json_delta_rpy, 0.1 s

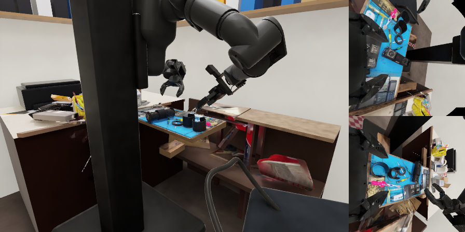R 224 -126 116, -8 71 -70, 99 11 0, 108. L 258 156 123, -70 -19 -69, -26 96 -1, 108. Camera -578 -729 388, 68 67 -30, 70 -71 0

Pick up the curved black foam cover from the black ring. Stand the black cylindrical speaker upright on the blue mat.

{"left": {"position": {"x": -3.2, "y": -4.6, "z": -3.0}, "rotation": {"roll": 0.3, "pitch": -0.2, "yaw": -3.7}}}
